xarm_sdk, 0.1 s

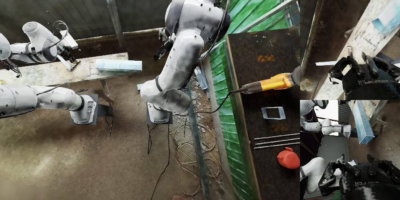R 311 -247 108, -67 71 -20, 21 -8 -97, 88. L 323 346 80, -1 0 -100, -77 -64 1, 41. Camera -90 -208 936, 13 -1 -99, -1 -100 1
right.set_servo_cartesian([311.3, -247.3, 108.0, -101.7, -5.8, 44.6])
right.set_gripper_position(850)
left.set_servo_cartesian([322.9, 346.3, 80.3, 179.7, 0.2, -50.0])
left.set_gripper_position(396)

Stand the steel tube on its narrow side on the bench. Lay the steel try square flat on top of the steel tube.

right.set_servo_cartesian([326.5, -228.7, 81.5, -97.8, -4.3, 42.3])
left.set_servo_cartesian([319.6, 361.5, 78.1, 179.8, 0.3, -48.5])
left.set_gripper_position(488)
